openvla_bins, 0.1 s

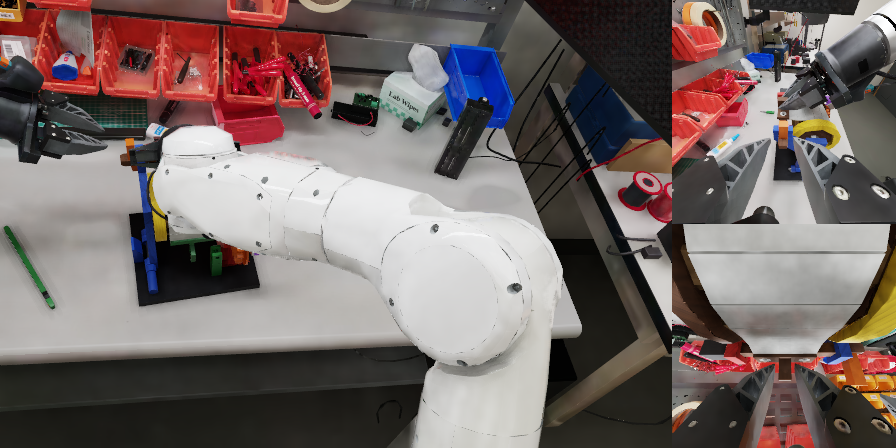R -235 -127 862, -32 -25 91, -95 12 -30, 22. L -341 -121 812, 73 20 66, 29 78 -55, 26. Camera 858, 18 -58 -79

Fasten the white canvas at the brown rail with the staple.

129 130 124 128 128 128 65 128 128 128 128 128 128 78
